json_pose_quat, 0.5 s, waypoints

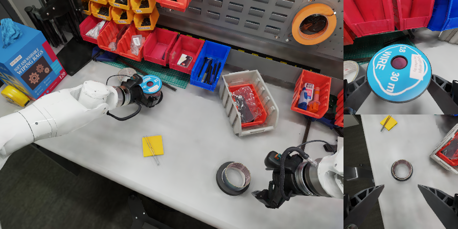R 419 -229 151, 11 30 -95, 94 -34 1, 82. L 679 226 38, 71 -32 -62, -41 -91 0, 83. Camera 193 -34 772, 48 16 -86, 32 -95 0
{"right": {"position": [0.419, -0.229, 0.151], "rotation": [0.092, -0.806, -0.569, -0.136], "gripper": 0.082}, "left": {"position": [0.679, 0.226, 0.038], "rotation": [0.092, 0.881, -0.190, 0.424], "gripper": 0.083}}

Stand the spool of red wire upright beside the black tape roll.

{"right": {"gripper": 0.083}, "left": {"position": [0.682, 0.227, 0.042], "rotation": [0.092, 0.879, -0.186, 0.429], "gripper": 0.055}}
